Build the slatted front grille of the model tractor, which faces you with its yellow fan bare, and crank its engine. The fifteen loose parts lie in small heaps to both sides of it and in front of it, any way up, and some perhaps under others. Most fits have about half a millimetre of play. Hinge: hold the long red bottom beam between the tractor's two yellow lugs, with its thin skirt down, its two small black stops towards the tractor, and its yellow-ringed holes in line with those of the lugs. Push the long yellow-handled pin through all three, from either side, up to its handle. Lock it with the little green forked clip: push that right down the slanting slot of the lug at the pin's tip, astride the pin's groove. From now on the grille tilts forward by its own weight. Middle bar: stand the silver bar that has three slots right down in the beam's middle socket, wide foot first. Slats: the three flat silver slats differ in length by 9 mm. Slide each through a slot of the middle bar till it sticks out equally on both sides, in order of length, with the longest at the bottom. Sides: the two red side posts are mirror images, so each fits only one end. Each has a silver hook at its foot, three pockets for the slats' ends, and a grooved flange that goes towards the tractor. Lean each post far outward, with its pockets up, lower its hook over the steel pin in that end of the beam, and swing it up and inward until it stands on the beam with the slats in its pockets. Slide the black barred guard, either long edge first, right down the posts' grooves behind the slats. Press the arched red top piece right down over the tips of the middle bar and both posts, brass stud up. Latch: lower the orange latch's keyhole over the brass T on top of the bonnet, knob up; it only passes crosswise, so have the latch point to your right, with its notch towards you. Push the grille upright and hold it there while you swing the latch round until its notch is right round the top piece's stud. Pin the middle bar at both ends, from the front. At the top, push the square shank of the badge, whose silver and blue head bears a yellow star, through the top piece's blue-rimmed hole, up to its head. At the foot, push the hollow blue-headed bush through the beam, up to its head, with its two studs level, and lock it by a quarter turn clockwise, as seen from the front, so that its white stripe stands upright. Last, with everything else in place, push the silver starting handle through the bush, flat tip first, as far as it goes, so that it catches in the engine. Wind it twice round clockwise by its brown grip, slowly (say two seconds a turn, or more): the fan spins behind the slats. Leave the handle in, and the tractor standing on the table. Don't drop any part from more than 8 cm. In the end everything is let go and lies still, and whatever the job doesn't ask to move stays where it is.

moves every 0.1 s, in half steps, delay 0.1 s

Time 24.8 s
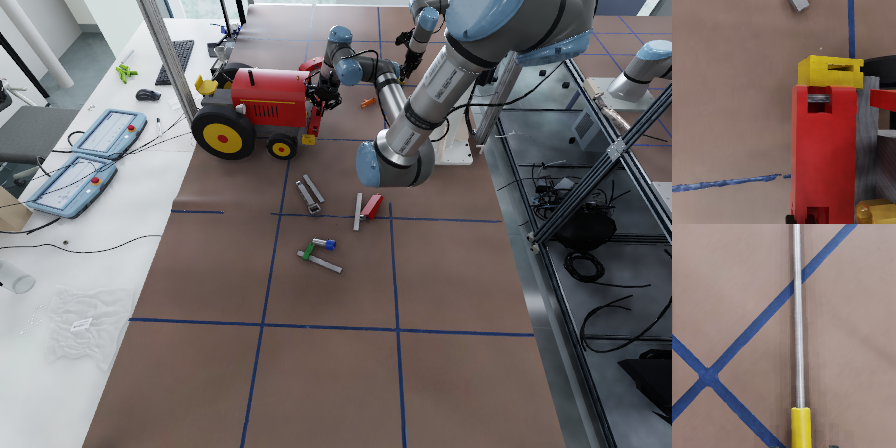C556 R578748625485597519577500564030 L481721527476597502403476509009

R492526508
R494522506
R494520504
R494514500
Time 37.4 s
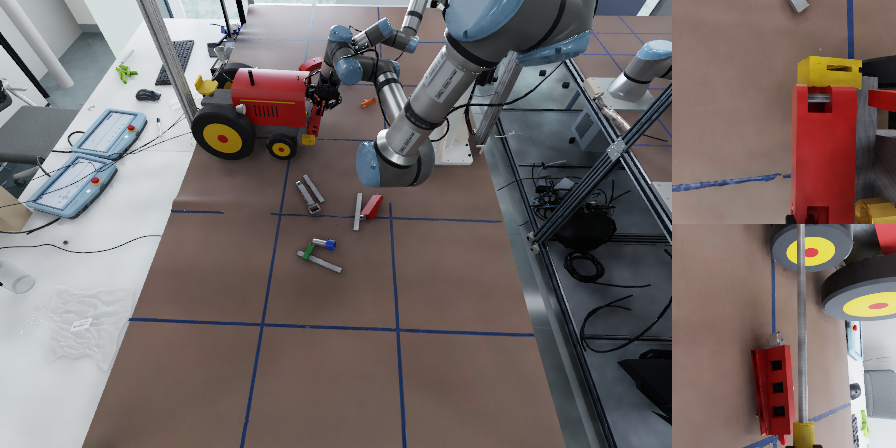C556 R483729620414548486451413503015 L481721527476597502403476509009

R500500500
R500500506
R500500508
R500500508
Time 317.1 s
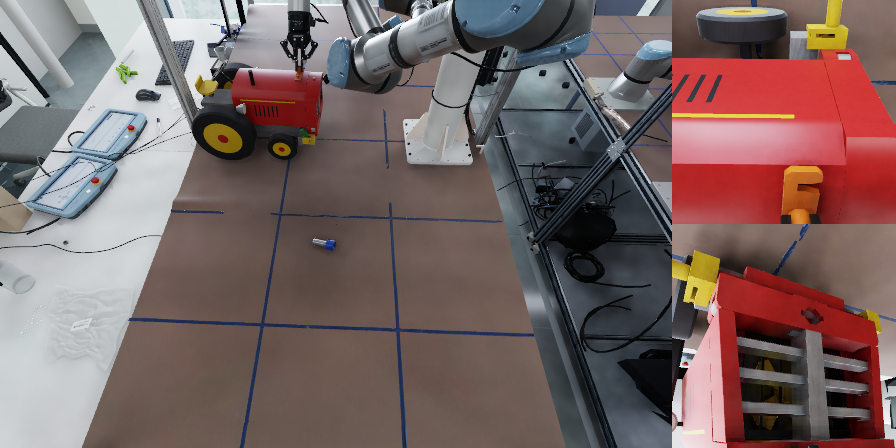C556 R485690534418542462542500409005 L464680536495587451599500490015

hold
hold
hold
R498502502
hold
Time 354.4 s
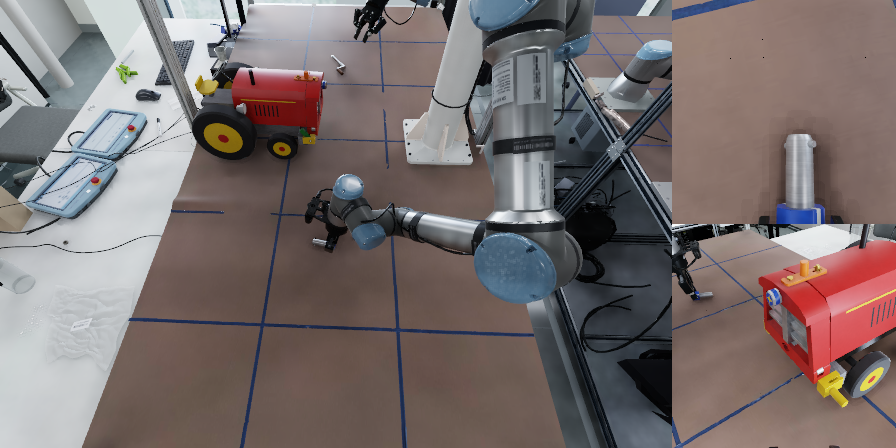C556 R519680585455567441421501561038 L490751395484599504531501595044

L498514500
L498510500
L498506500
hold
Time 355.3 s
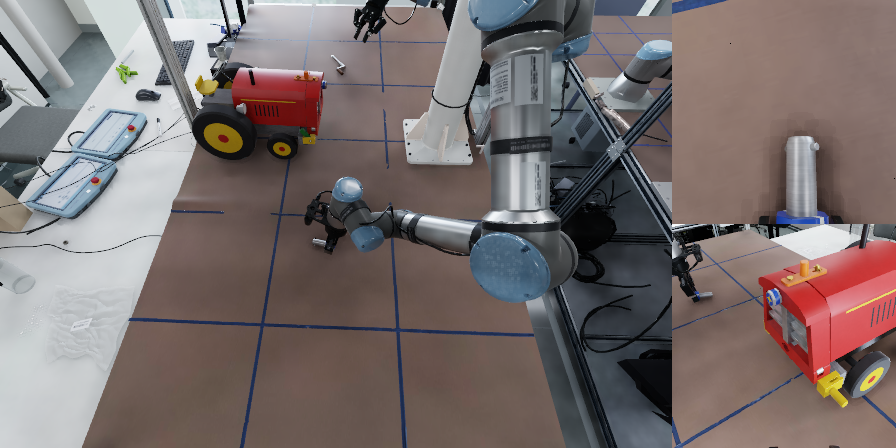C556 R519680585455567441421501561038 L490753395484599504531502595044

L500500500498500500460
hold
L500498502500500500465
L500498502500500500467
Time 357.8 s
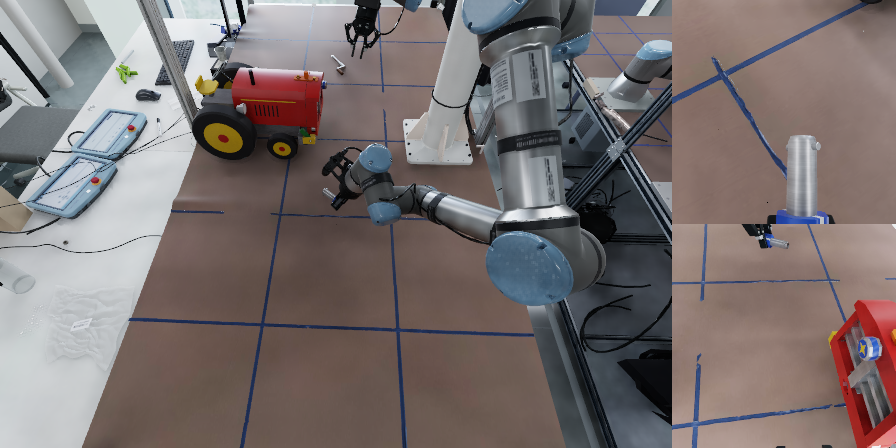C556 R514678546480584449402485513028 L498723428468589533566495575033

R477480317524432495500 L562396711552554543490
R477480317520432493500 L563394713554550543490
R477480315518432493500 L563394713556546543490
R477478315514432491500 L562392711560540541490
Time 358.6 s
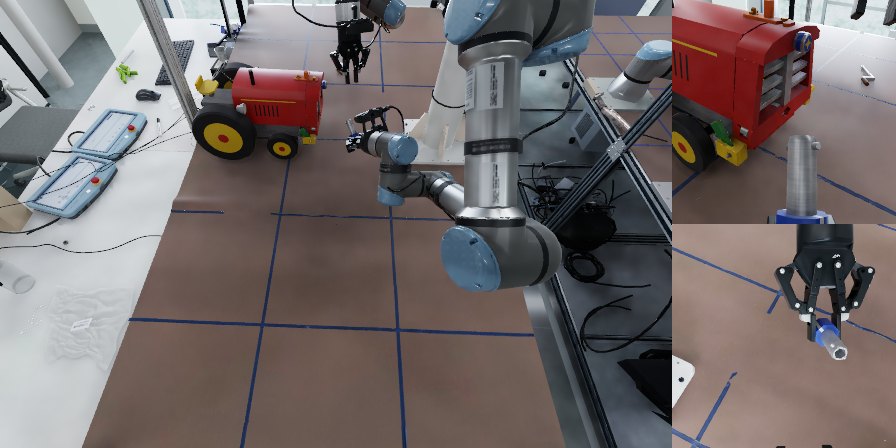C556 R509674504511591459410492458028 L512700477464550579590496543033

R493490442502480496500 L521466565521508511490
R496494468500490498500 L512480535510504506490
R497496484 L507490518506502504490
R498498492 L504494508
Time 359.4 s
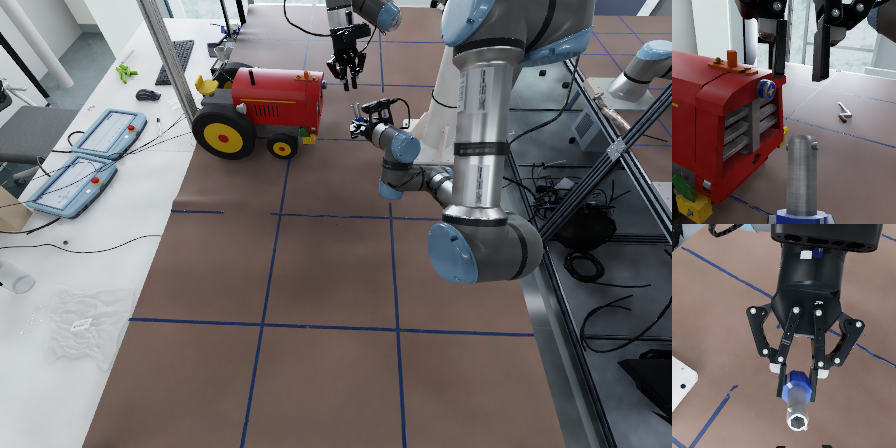C556 R508673496517590461414494450028 L515696485465541584592497540033

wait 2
R509518486
R519536471
R526554457
R532568448
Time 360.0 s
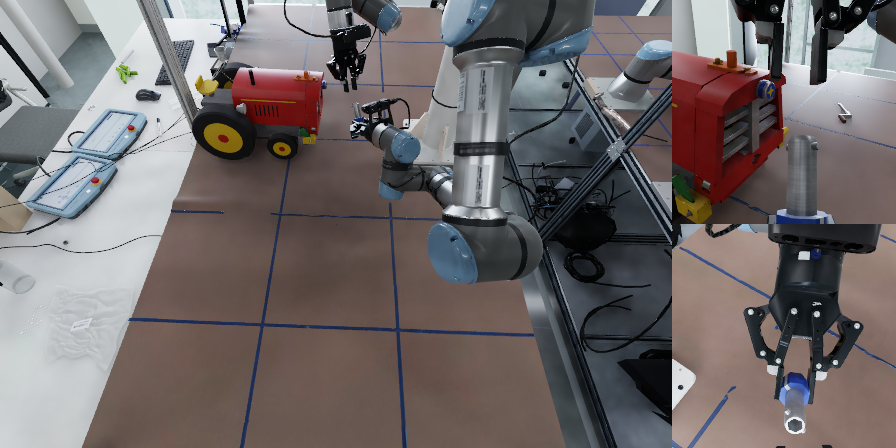C556 R509675494516590460413494450028 L515696485465541584592497540033

R530576448
R528580451
R522572459
R518564467
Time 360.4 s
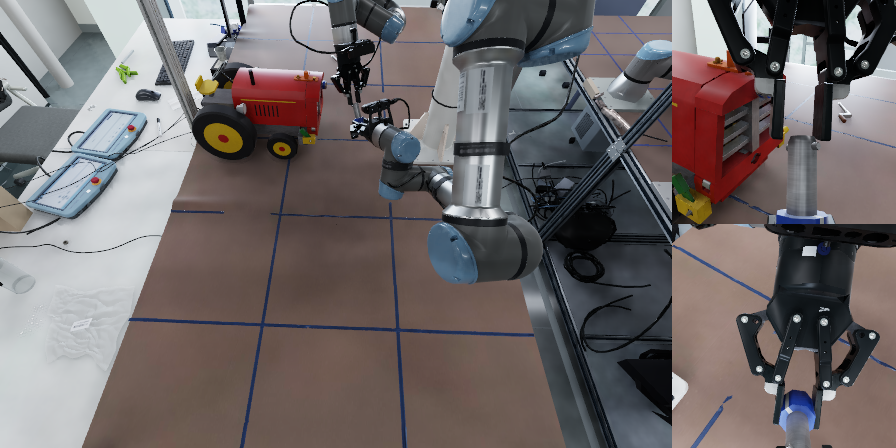C556 R512684488516590460413494450028 L515696485465541584592497540033

R515550477
R511540483
R508528492
R506518496
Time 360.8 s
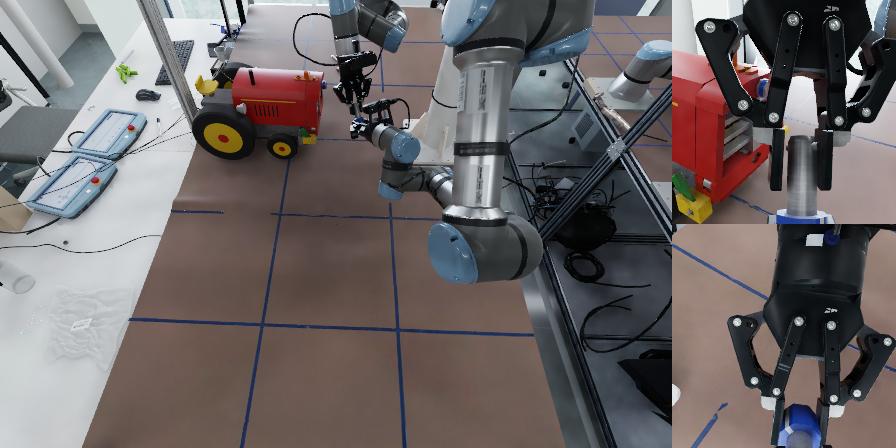C556 R513689486516590460413494450028 L515696485465541584592497540033

R504512498
R504508500
R504508500
R504506500
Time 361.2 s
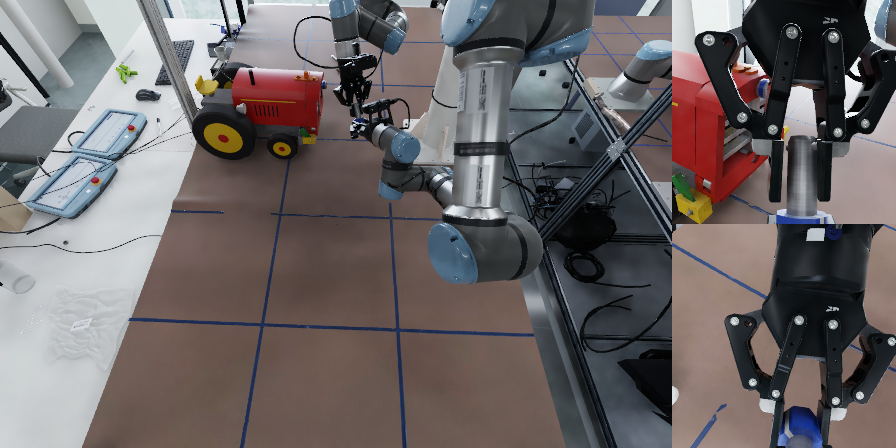C556 R513690485516590460413494450028 L515696485465541584592497540033

R504506502
R502504502
hold
hold
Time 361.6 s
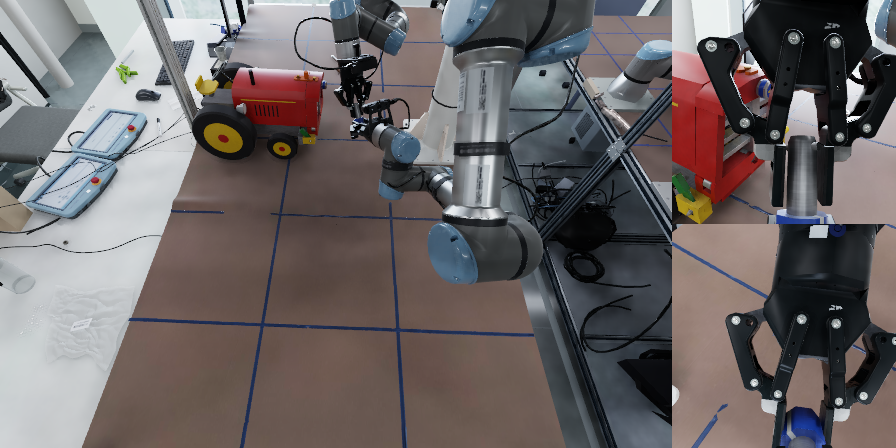C556 R514691485516590460413494450028 L515696485465541584592497540033

hold
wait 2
R500498500500500502472
R500498500500500502472
R500498500500500502473
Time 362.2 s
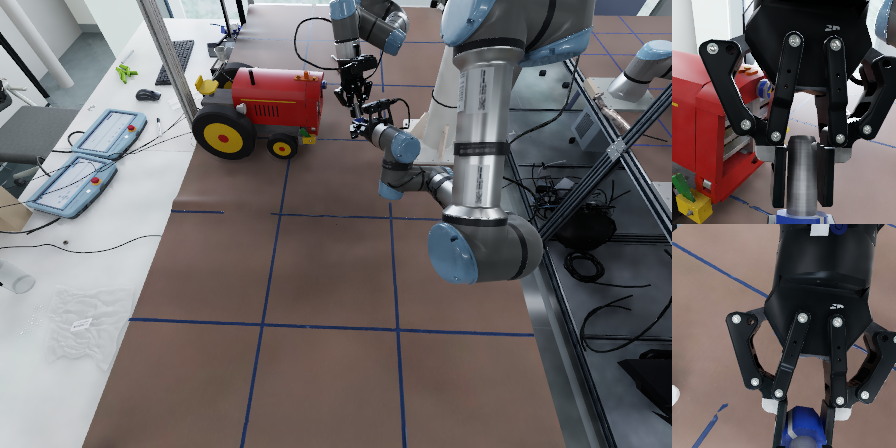C556 R514691485516590461413494450028 L515696485465541584592497540033

hold
R500500498500500500480
R500500498500500500480
R500500498500500500480
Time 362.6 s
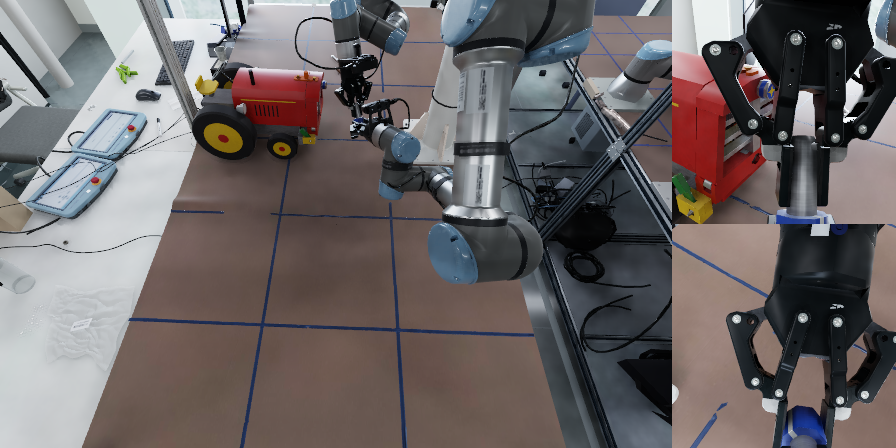C556 R514691485516591461413493450021 L515696485465541584592497540033

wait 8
L502500502500500500514
L502500502500500500510
L502500502500500500510
L502500500500500500510
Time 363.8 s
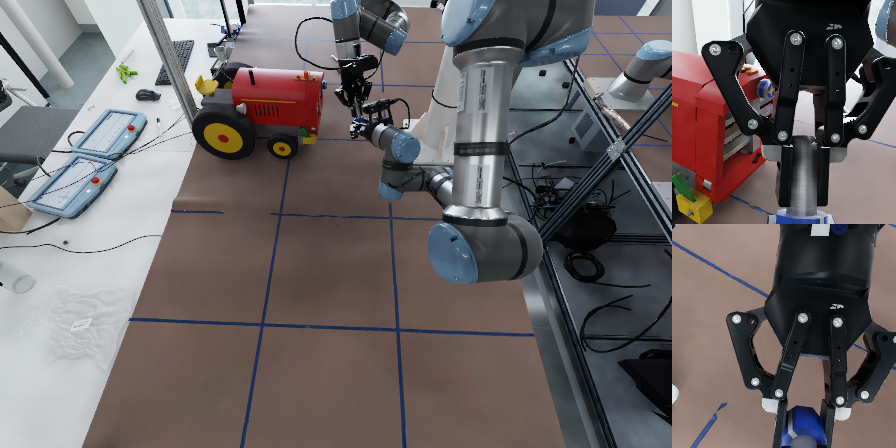C556 R514691486516591461413493450021 L515696485465541584592497540033

L500498500500500500510
L500500500
hold
hold
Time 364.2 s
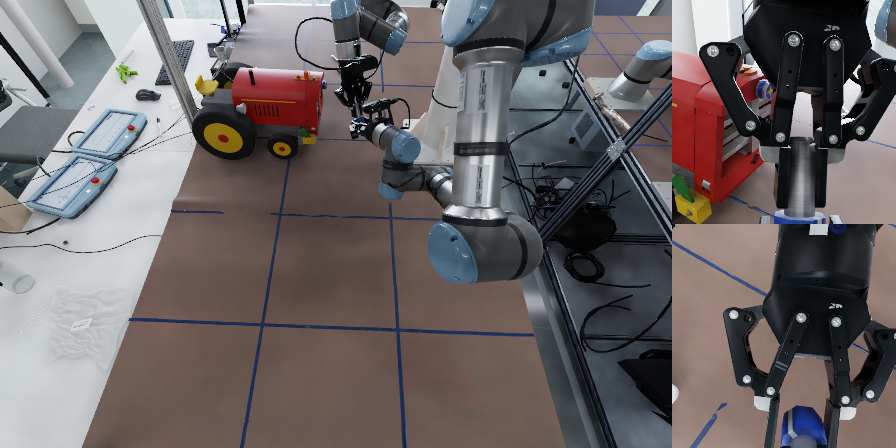C556 R514690485516591461413493450021 L515696485465541584592497540043

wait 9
L511486473
L521474447
L533454402
L543438366
R503498514500510494490 L534432334
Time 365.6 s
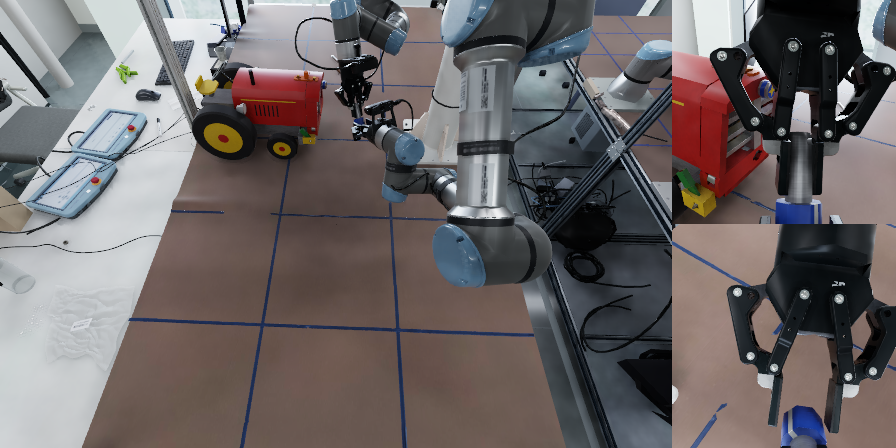C556 R514690485516591461413493450021 L518692477465541584592497540043

R505494524502520490490 L523428315
R511486554501544476490 L515434355502504508500
R514478577500566464490 L513438401503506516500
R519472597502582454490 L516456497505510524500
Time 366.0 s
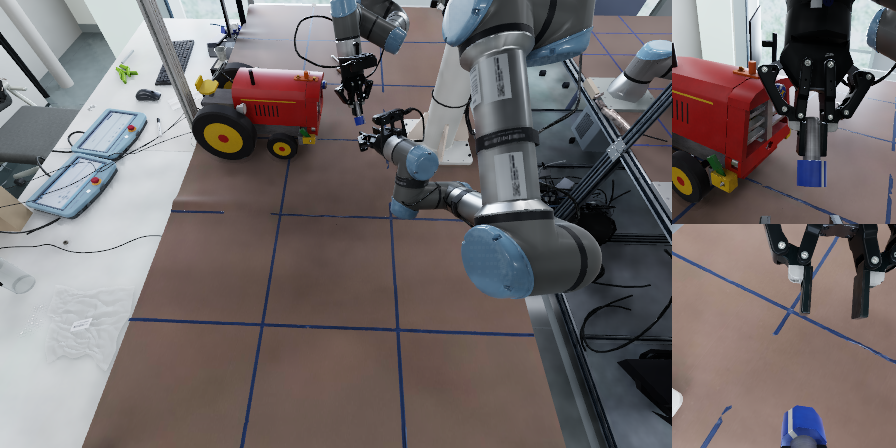C556 R515689489517590459408499461021 L521684457465541584592498539043

R521468609501592448490 L520470579508512532500
R524466615503596442490 L525484643508512534500
R524466619503598440490 L527492683510512536500
R524464621505596438490 L528496703510512538500
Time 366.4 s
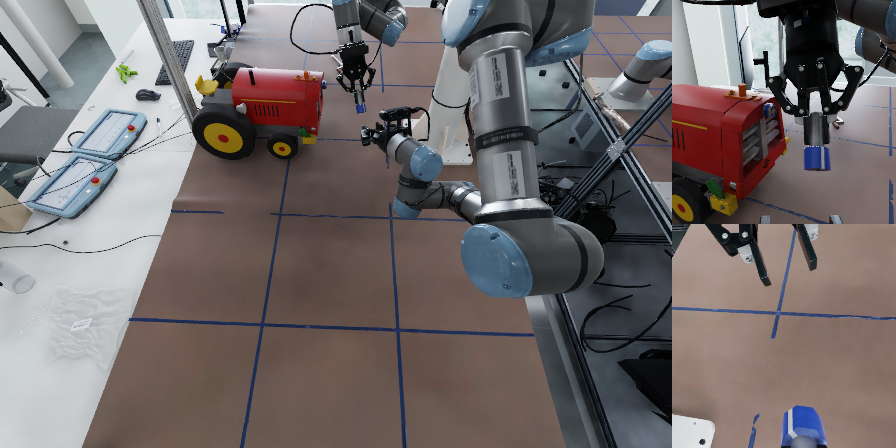C556 R517686502519586453402521498021 L523681467464534587593509535043

R524464623507596436490 L528500713510510538500
R524464623509594431490 L528502713508508536500
R526464625509594429490 L528502711508506534500
R521468607507580438490 L522500659505504526500
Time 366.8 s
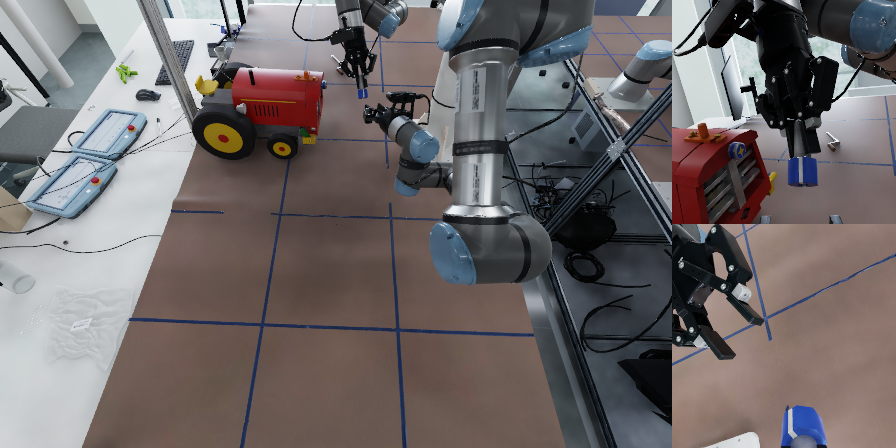C556 R520682517522582447418545536021 L526681492464525590592522531043

R518472591507568448490 L515500609505502516500
R513480563504546464490 L509498562502500510500
R508488540503528478490 L506500532
R505494522501514488490 L503500516
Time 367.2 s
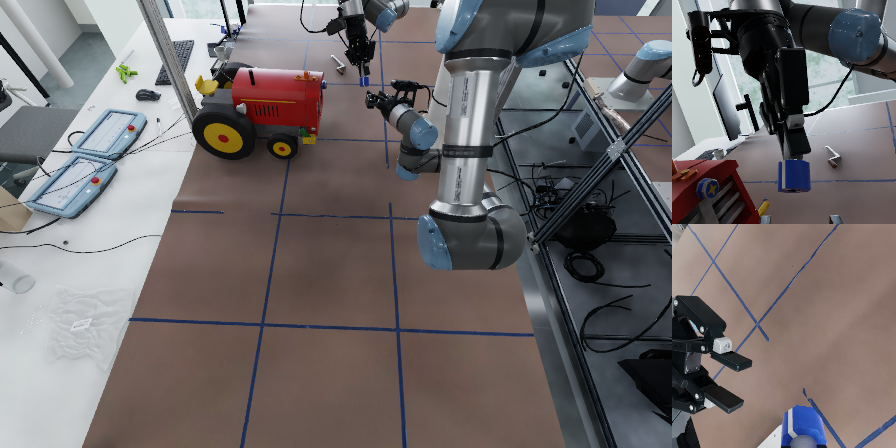C556 R522679527524579443441558556021 L528681505463520590591528531043

R503496512502508494490 L502500508
R502498506
hold
hold
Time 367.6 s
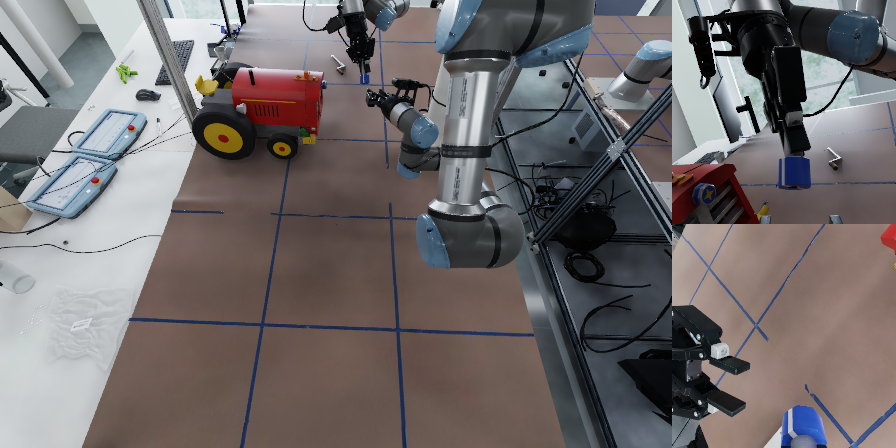C556 R522678528524578442445560558021 L528681506462520590591528531043

hold
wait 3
L491496522
L484492547502502498500
L477492569
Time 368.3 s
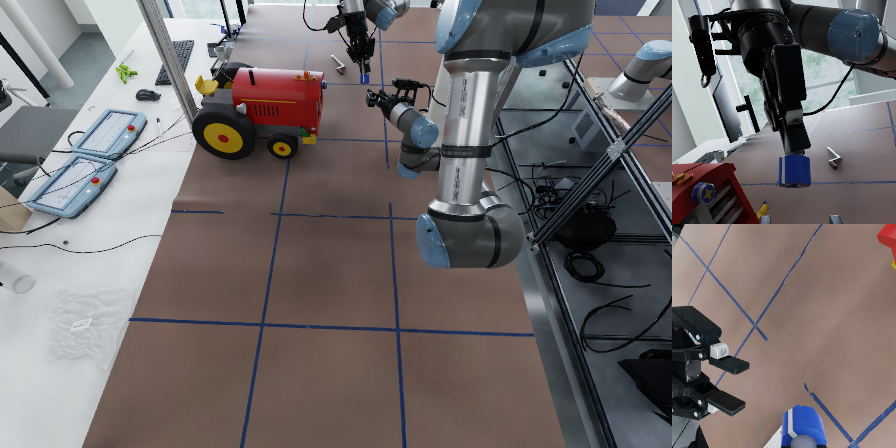C556 R522678528524578443445559559021 L528681507462520590591528531043

L472494585
L470500590
L466504590
L470506578
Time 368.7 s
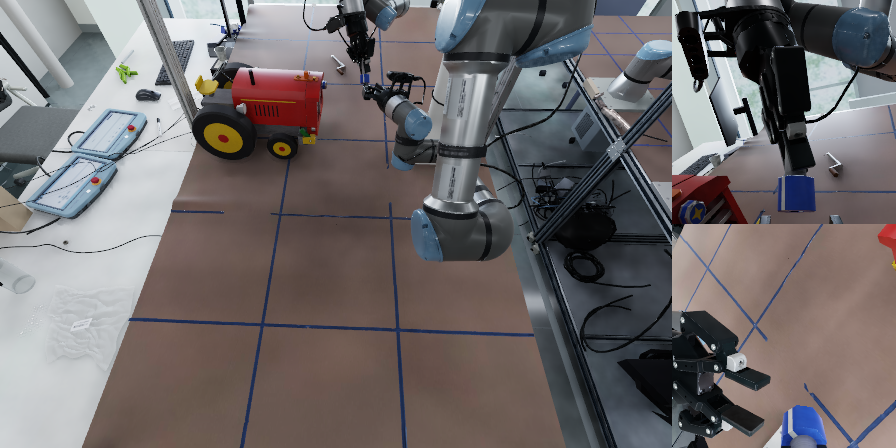C556 R522678528524578443445559559021 L525681517463520591591527531043

L473508565
L480506551
L486506539
L491504524
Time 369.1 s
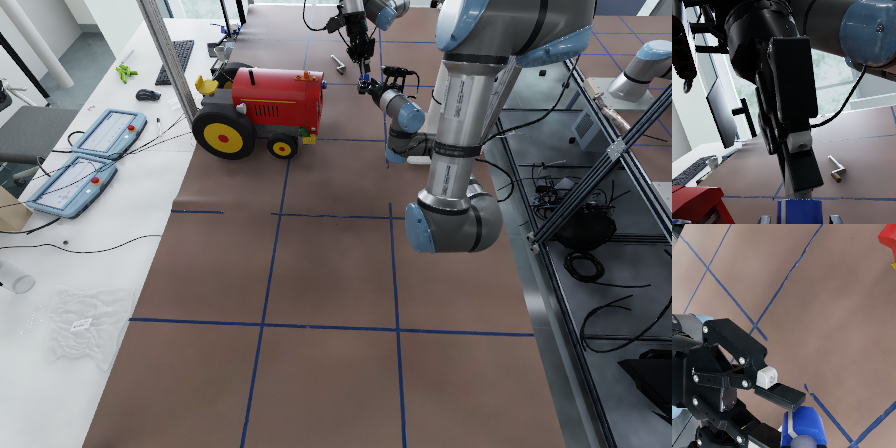C556 R522678528524578443445559559021 L522682524463520591591527531043

L495502516
L496500508
L496500506
L498500504
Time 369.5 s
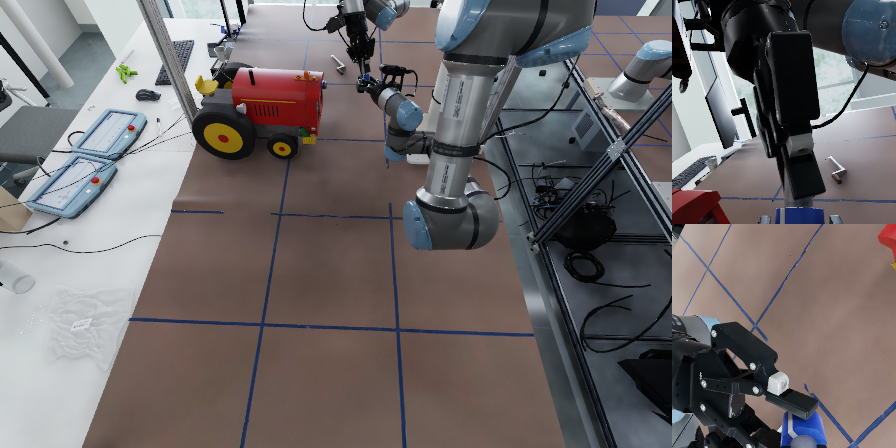C556 R522678528524578443445559559021 L521682526463520591591527531043

hold
hold
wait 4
L500500498500500500460
L500500498500500500460
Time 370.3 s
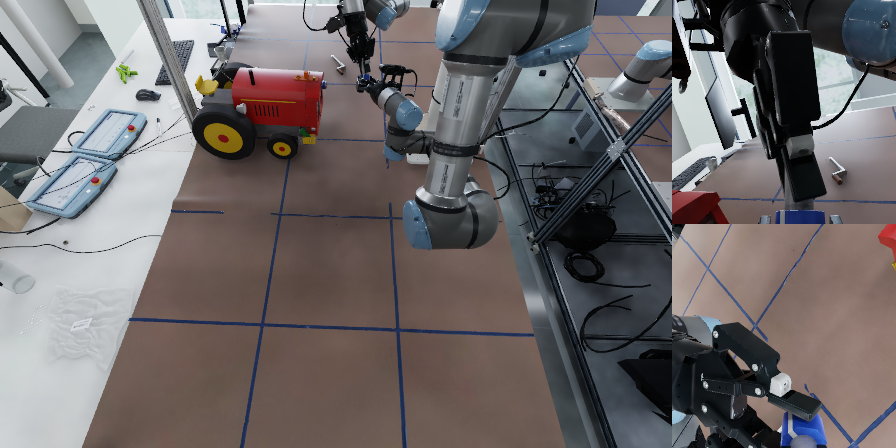C556 R522678528524578443445560559021 L521682526463520591591527531043

L500500498500500500460
hold
L500500498500500500466
L500500500500500500467
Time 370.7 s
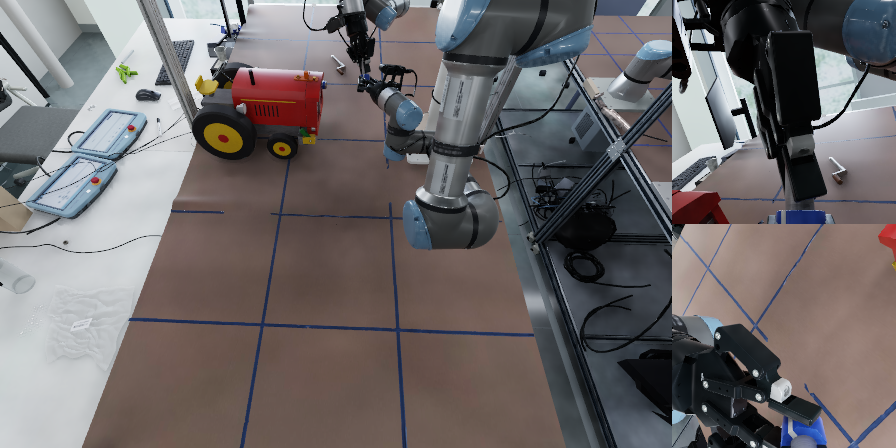C556 R522678528524578443445560559021 L521682526463520591591527531033

L500500500500500500468
hold
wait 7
R500500500500500500514
R500500500500500500510
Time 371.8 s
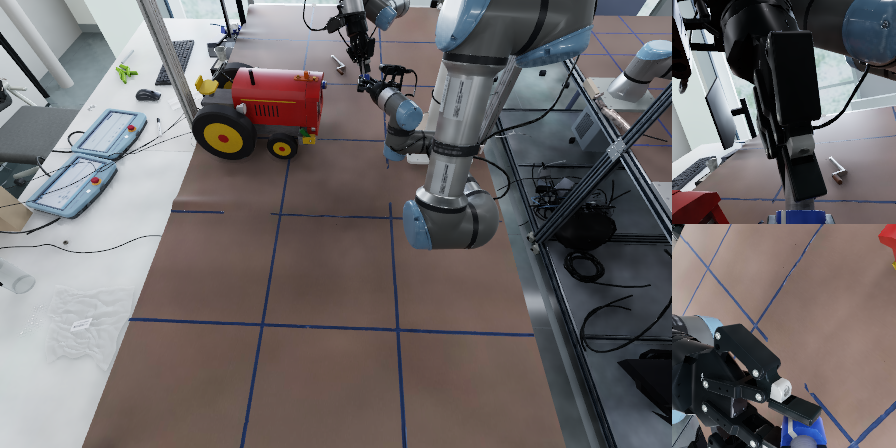C556 R522678528524578443445560559021 L521682526463520591591527531033

R500500500500500500510
R500500500500500500510
R500500500500500500509
hold
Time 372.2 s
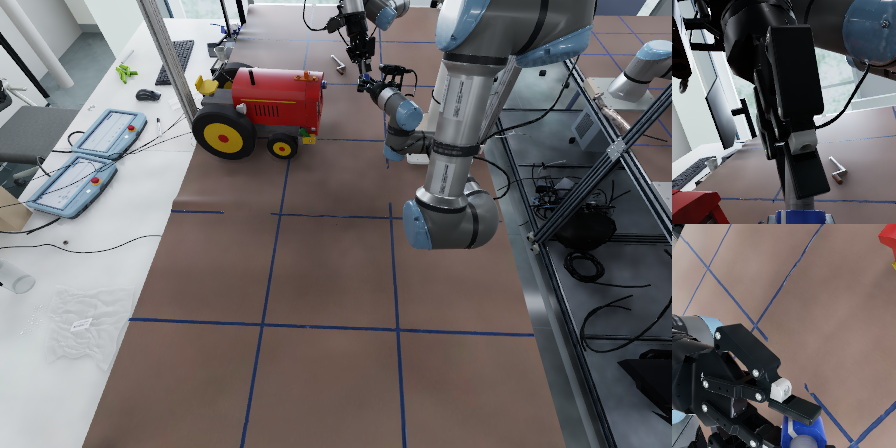C556 R522678528524578443445560559030 L521682526463520591591527531033

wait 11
R491474520
R484446539
R464416576496494508500
R449396605495490514500
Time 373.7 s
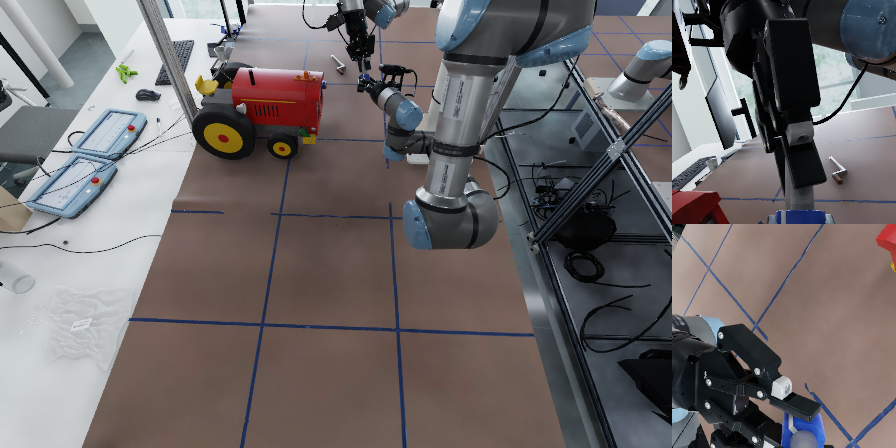C556 R521674531524578443445559558030 L521682526463520591591527531033

R433446611486476539500 L492514500501494484490
R423502612477462561500 L486530501502490468490
R417560604470452580500 L472558501505480442490
R413598596467446594500 L462582502506470422490
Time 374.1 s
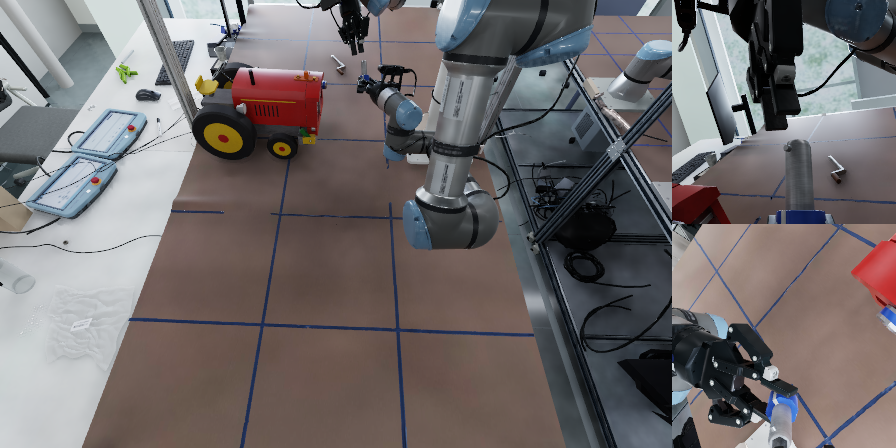C556 R513669544517578439429552547030 L520684526463522590592520533033

R409622595465446600500 L454598504509462405490
R408632593465446604500 L450608504511456397490
R410638592465448608500 L448612505513448393490
R413642594467450610500 L448614505513444393490
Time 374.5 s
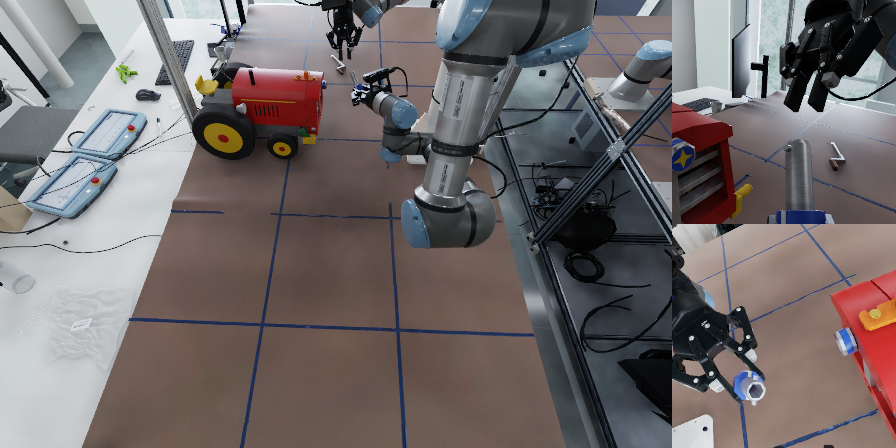C556 R502684555500571430405522522030 L515696527460534585586482548033

R413644594467454612500 L446616503513438395490
R411646596468458614500 L446616503515434397490
R411648598468464616500 L446616503515430401490
R409648601470468616500 L448616503517426403490
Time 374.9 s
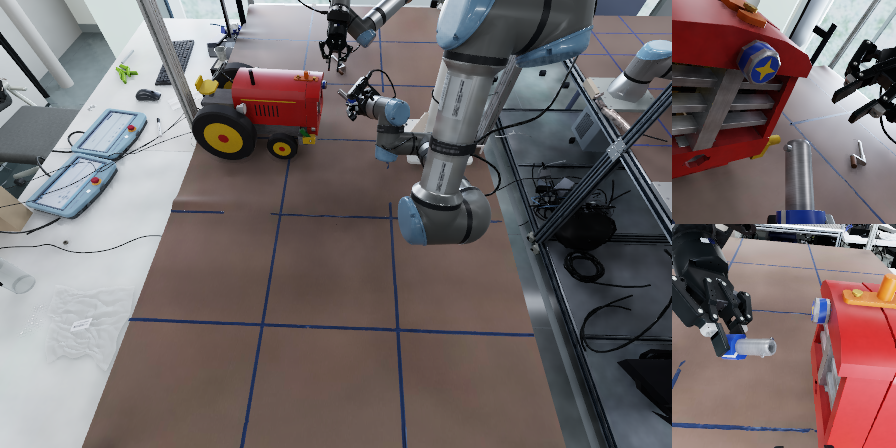C556 R490702565484557419403477503030 L508710527458548577555447564033

R422628590473474601500 L454600502514434419490
R436606575478480585500 L462584502513442431490
R459572552485488559500 L464556502508460454490
R476544533490492537500 L462536504505476472490
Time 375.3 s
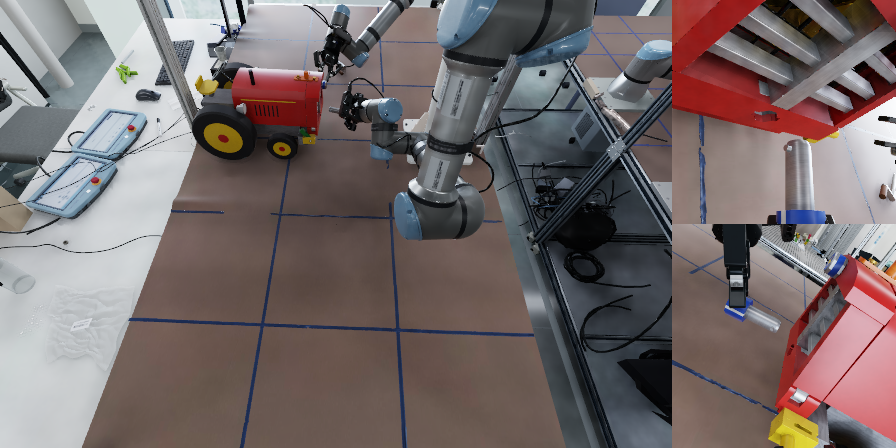C556 R481717576473539412420440498030 L503721527456559568516431570033

R489524517495496518500 L464520504503486486490
R494512508496498508500 L466510504502494492490
R498506502 L472504503
L478502503
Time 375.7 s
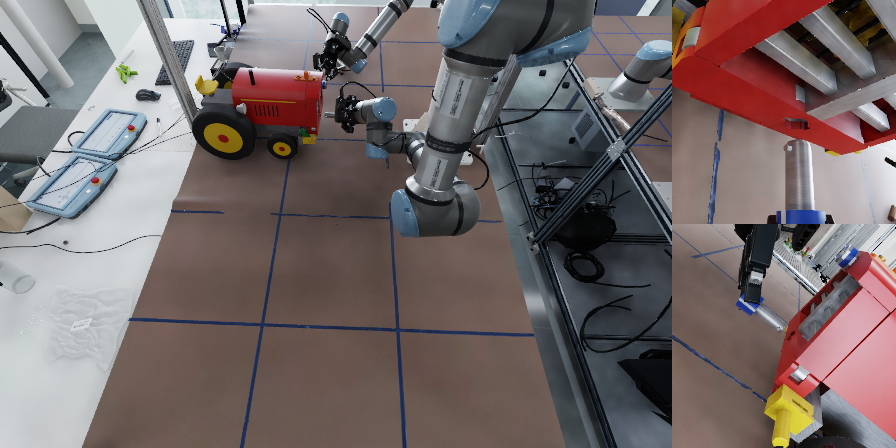C556 R480720578472534410425434498030 L499724528456561566508429570033

L484500503
L490500502
L494500502
hold
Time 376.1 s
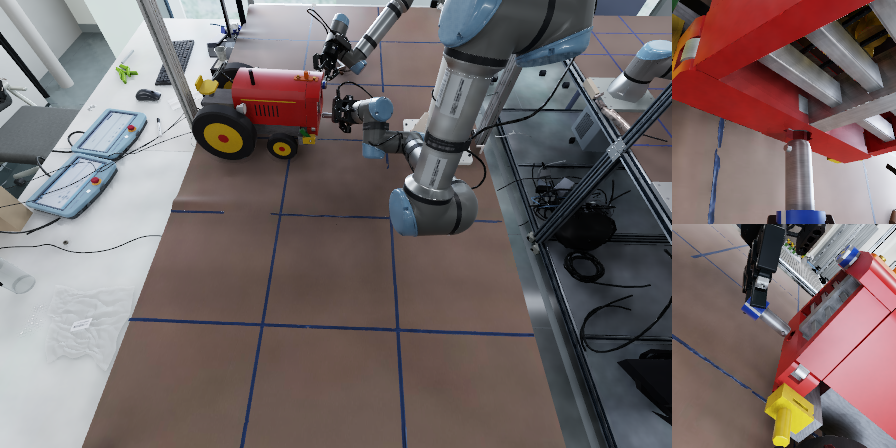C556 R480720578472534410425434499030 L497724528457561566507429570033

hold
hold
hold
hold
hold
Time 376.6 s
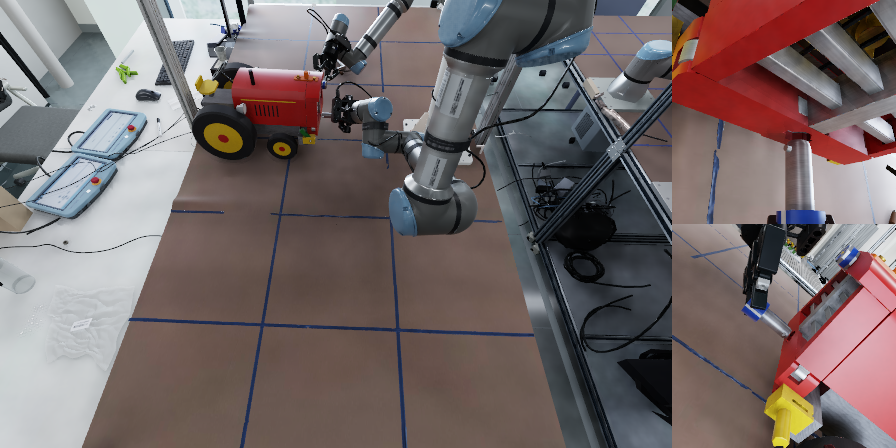C556 R479720577472534410425434499030 L497724528457561566507429570033

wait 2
L500500498
hold
L492500498
L484498499
L478500499
L472500501
L470500503
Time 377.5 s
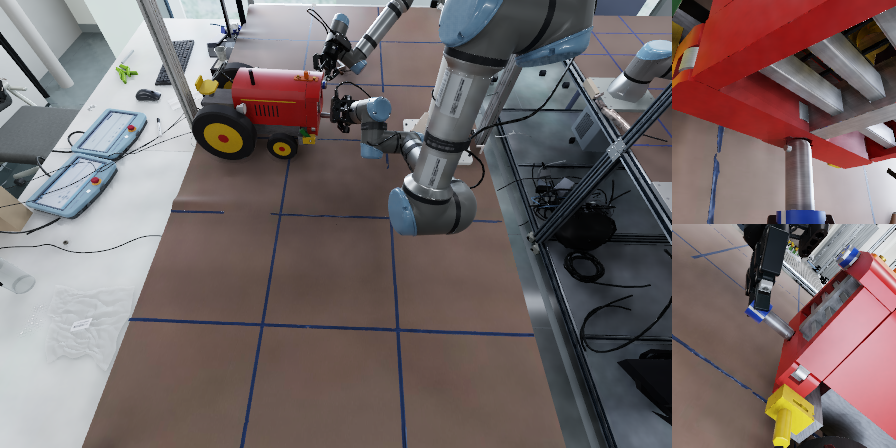C556 R480720578472534410425434499030 L495724528456561566507429570033

L470500503
L468500502
L470500501
L472500501
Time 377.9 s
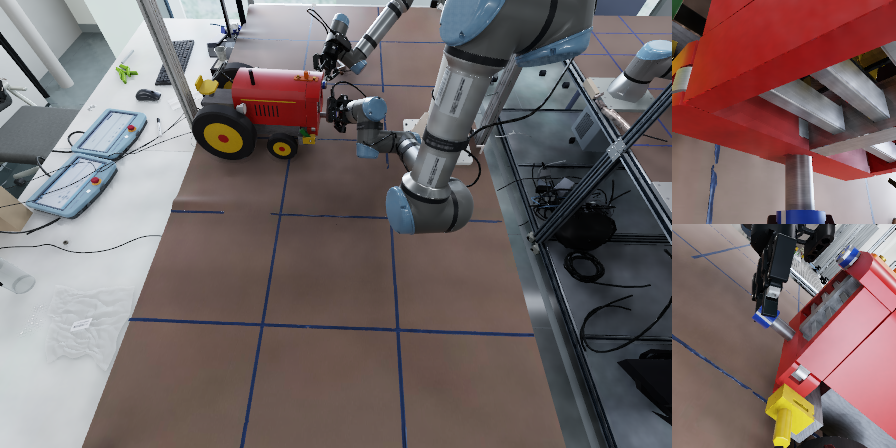C556 R480720578472534410425434499030 L492723528457561566507429570033

L474500501
L476500501
L478500501
L478500501
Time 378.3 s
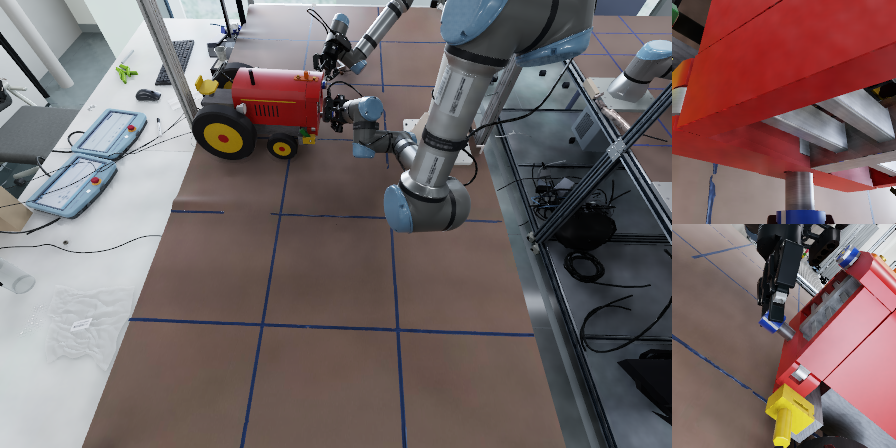C556 R480720578472534410425434498030 L489723529457561566507429570033

L480500501
L482500501
L484500501
L486500501
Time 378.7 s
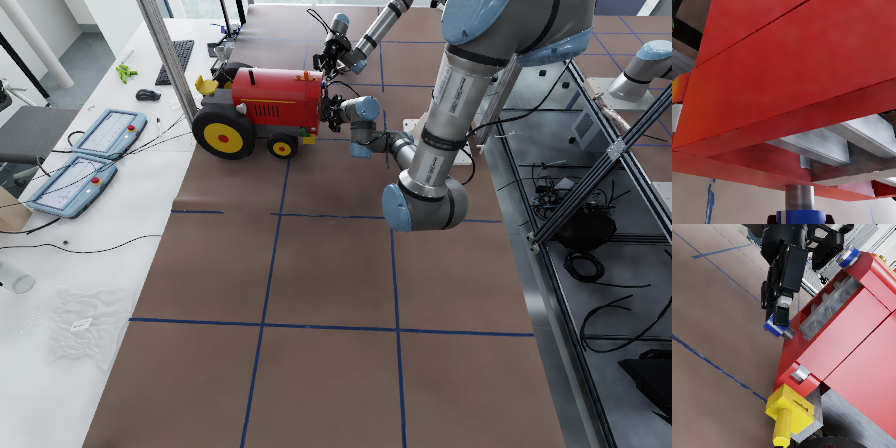C556 R480720578472534410425434499030 L487723529457561566507429570033

L488500501
L488500501
L490500500
L490500500
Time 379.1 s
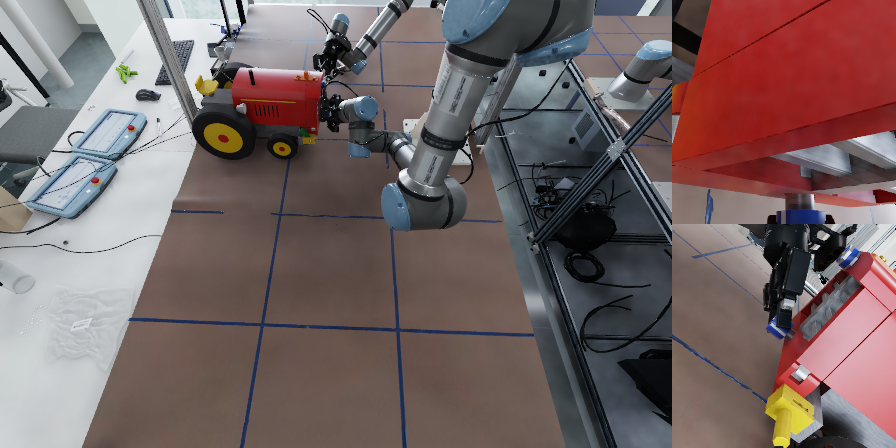C556 R480720578472534410425434499030 L486723529457561566507429570033

L490500500
L490500500
L490500500
L490500500
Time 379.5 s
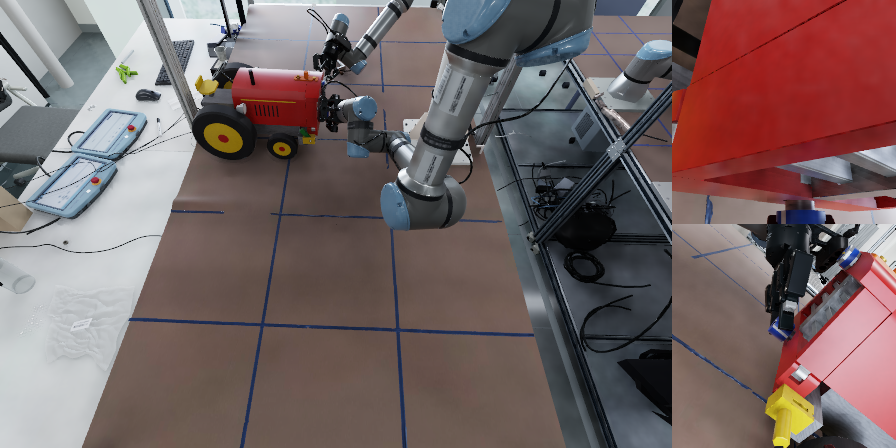C556 R480720578472534410425434499030 L485723529457561566507429570033

L490500500
L490500500
L490500500
L490500500
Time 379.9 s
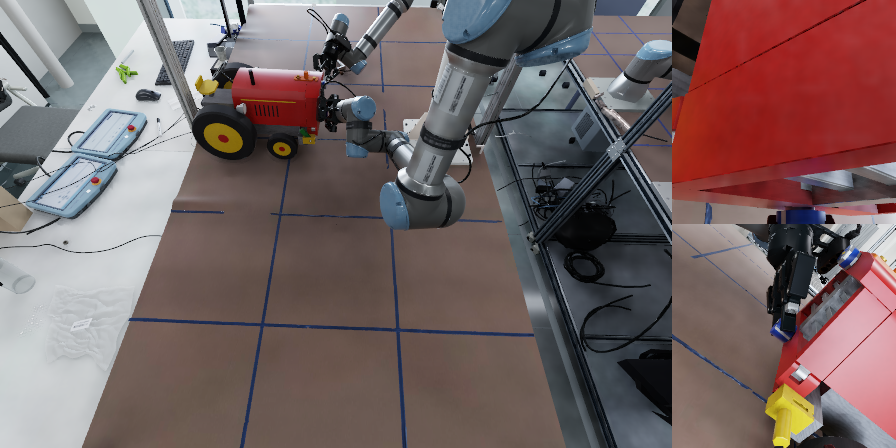C556 R480720578472534410425434499030 L484723529457561566507429570033

L492500500
L494500500
hold
hold
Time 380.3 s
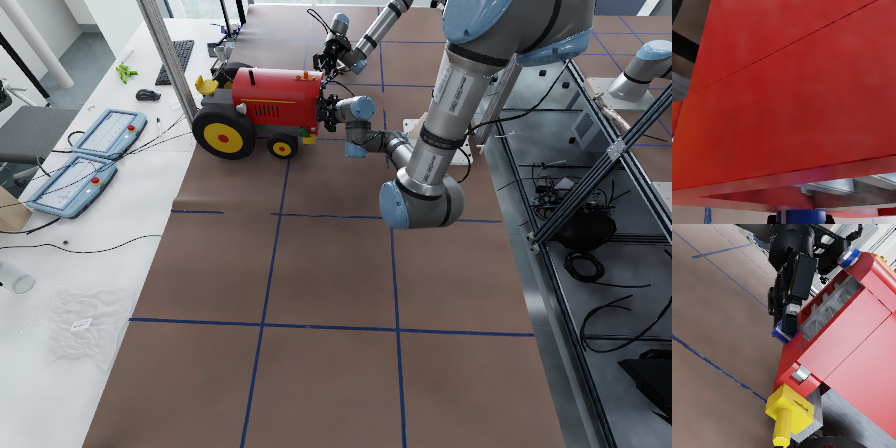C556 R480720578472534410425434499030 L483723529457561566507429570033

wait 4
L496500498492500502490
L498500498484500503490
L498500498476500503490
L498500496470498505490
L496500496462498506490
L496500496458498506490
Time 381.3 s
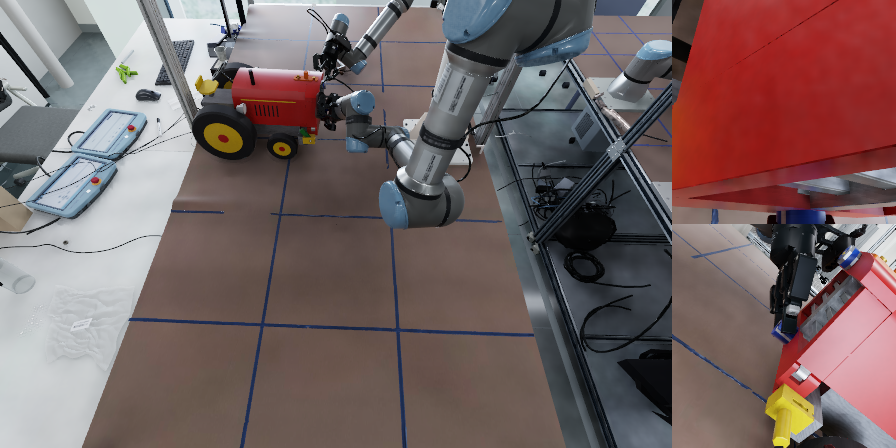C556 R480720578472534410425434499030 L483724529456567560508436577033

L496500496450500506490
L496500496446500507490
L498500494440500507490
L498500494434500507490
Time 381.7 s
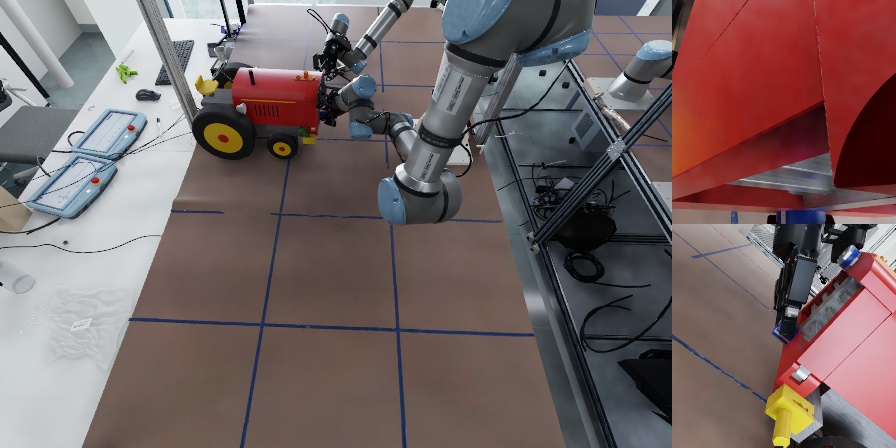C556 R480720578472534410425434499030 L483724529454577545510454588033

L498500492428500508490
L498498492424500510490
L498498492420500510490
L498496492418500510490
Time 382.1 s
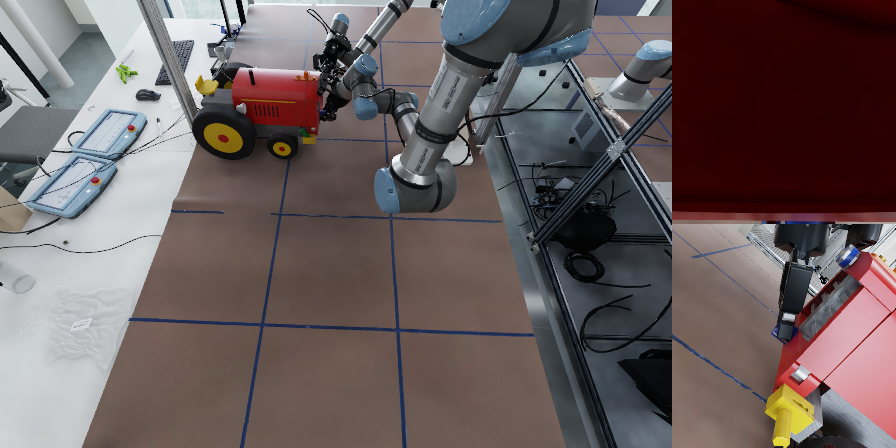C556 R480720578472534410425434499030 L483724529452585521510482598033

L498496492418500510490
L498496492418500508490
L498496494420500508490
L498494494422500508490
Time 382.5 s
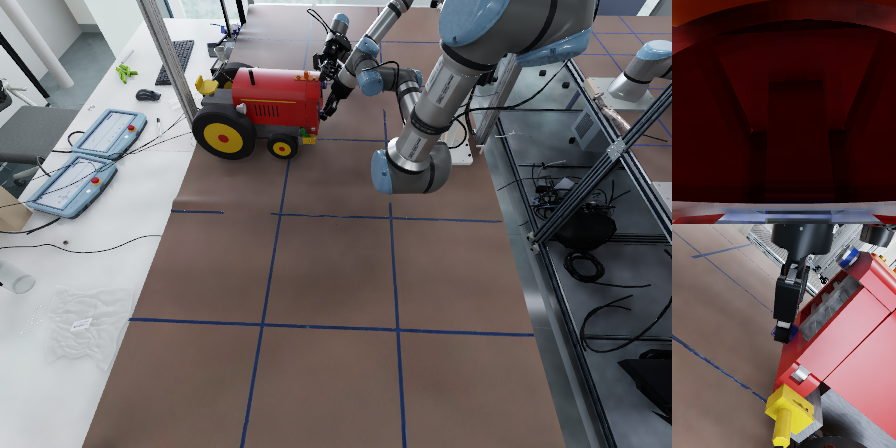C556 R480720578472534410425434499030 L483724528449585492510516598033

L498494494426502508490
L498494494430502507490
L498494496436502507490
L498494496442500507490
